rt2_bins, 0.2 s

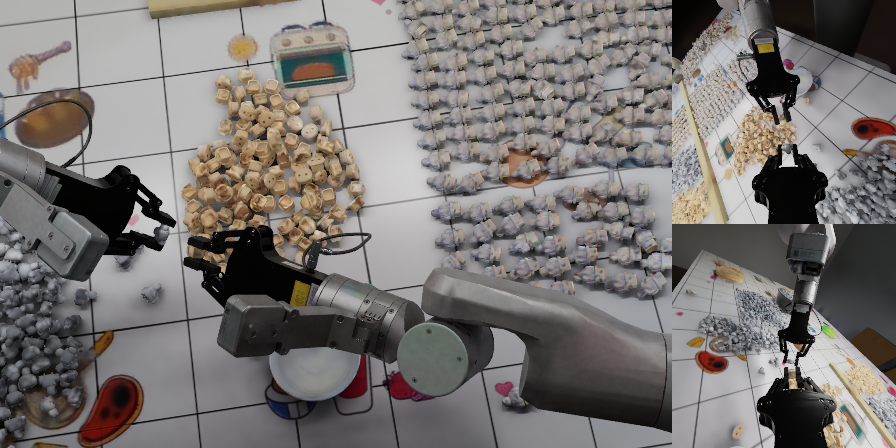R 367 164 133, 54 79 -27, 79 -38 48, 13. L 409 212 107, -17 -65 -74, -70 61 -37, 20. Camera 118 75 894, 32 -5 -95, -16 -99 0

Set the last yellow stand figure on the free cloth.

0 131 130 128 131 124 128 255 128 128 129 128 128 128 255
